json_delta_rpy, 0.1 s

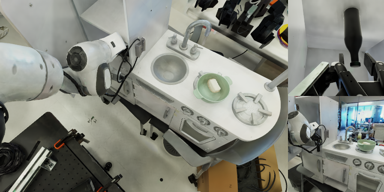R 754 257 275, 69 29 -66, -41 91 -2, 40. Camera 435 -208 937, 29 30 -91, 72 -70 0

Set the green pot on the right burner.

{"arm": {"position": {"x": -3.5, "y": -1.7, "z": 3.5}}}
